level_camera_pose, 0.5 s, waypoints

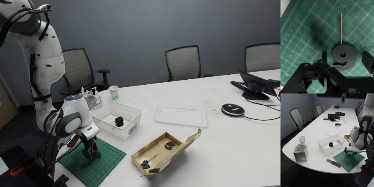R -304 608 531, 0 100 -1, -3 1 100, 65. Camera 631, -4 46 89, 100 9 0
R424652383500600499497501600065

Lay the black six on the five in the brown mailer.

R425654383500600500494500600065
